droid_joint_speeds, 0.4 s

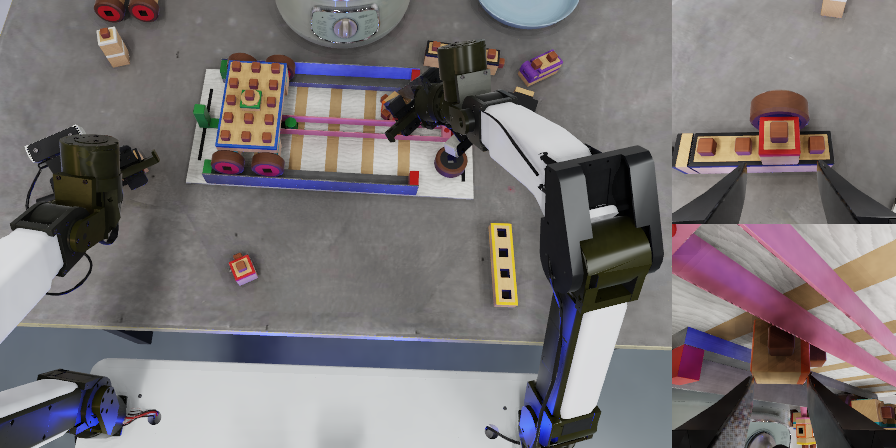R joints 15 119 80 -7 -20 159, 504 -104 45, 50 51 -70, -72 69 -1, 31. L joints -8 74 38 -12 -26 -27, 338 331 93, 63 35 -69, 49 -87 1, 40. Camera -2 -28 795, 35 2 -94, 3 -100 -1

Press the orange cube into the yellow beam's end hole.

[0.00, -0.13, 0.01, -0.15, 0.00, 0.00, 1.00, 0.00, 0.00, 0.00, 0.00, 0.00, 0.00, 0.55]
